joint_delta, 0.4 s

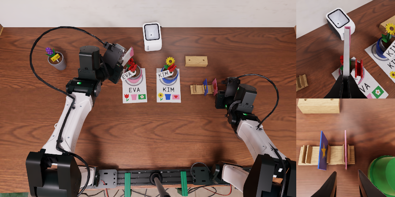R joints -12 78 31 1 -9 -8, 342 -301 100, 70 0 -71, 0 -100 -1, 24. L joints -7 87 64 -16 22 20, 425 130 228, 66 -46 -59, -59 -80 -4, 6. Camera 32 51 926, 33 -3 -94, -2 -100 3

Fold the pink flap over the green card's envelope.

R498498501501496499499 L485506506487518499494
